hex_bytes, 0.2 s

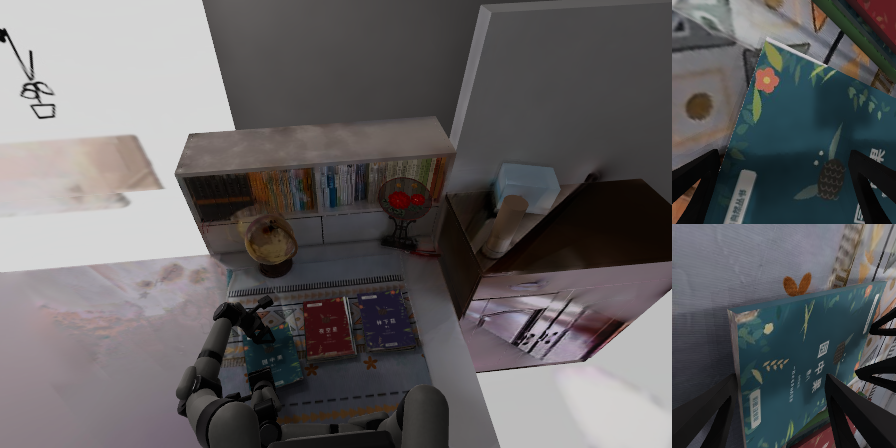R -258 1147 423, -20 81 56, -28 -59 76, 62. L -278 1171 602, 55 84 -3, 56 -39 -73, 90. Camera 1204, -2 71 70, 100 3 0

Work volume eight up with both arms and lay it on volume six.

7F086D7987FC8088025278027FD7FB7F87FD7FB01C
